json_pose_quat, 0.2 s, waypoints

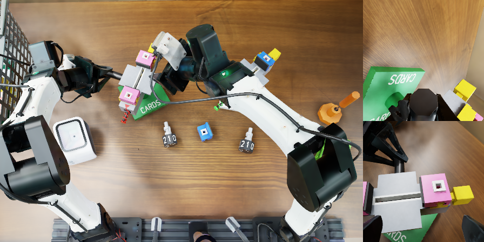R 413 93 187, 39 72 -57, 89 -46 2, 77. L 439 259 97, 51 -55 -66, 66 -24 71, 20. Camera 30 32 906, 30 1 -95, 0 -100 -1
{"right": {"position": [0.413, 0.093, 0.187], "rotation": [0.232, -0.756, -0.464, -0.399], "gripper": 0.077}, "left": {"position": [0.439, 0.259, 0.097], "rotation": [0.401, 0.784, 0.466, 0.085], "gripper": 0.020}}

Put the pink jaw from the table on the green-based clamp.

{"right": {"position": [0.376, 0.061, 0.190], "rotation": [0.209, -0.788, -0.407, -0.413], "gripper": 0.078}, "left": {"position": [0.430, 0.261, 0.095], "rotation": [0.397, 0.764, 0.498, 0.100], "gripper": 0.014}}
